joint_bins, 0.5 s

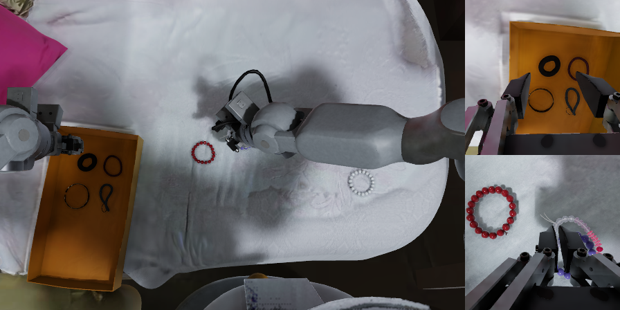R joints 4 75 -83 73 93 -29 20, 494 69 28, 28 30 -91, 73 -68 0, 8. L joints -6 -11 66 -101 -109 41 -29, 421 426 153, 26 0 -97, 0 -100 0, 55. Camera 100 64 1099, 31 0 -95, 0 -100 0

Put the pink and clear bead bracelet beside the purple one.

146 114 121 154 142 129 136 0 128 128 128 128 128 128 128 145
